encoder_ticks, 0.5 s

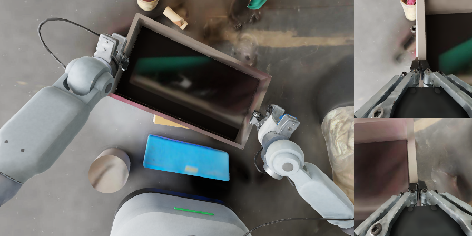R joints -25 51 -40 105 108 -15 74, 472 -141 218, 44 -7 -89, -16 -99 0, 3. L joints 4 -25 56 -84 -91 36 -13, 553 393 226, 44 -7 -89, -15 -99 0, 3. Camera 390 285 1029, -2 -16 -99, 23 -96 15
1762,2625,1599,3240,3274,1873,2889,3,2096,1769,2686,1096,1011,2452,1905,3

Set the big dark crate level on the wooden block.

1768,2618,1603,3263,3285,1857,2902,51,2089,1783,2684,1085,1032,2466,1928,51
